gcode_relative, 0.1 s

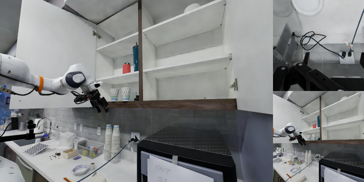R 443 63 584, 52 -11 -85, 11 99 -6, 88. Camera -60 -552 634, 82 56 12, 57 -82 -1

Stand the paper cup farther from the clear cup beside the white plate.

G91 G1 X12.1 Y12.7 Z15.5 A-0.1 B-2.3 C0.1 S88.2
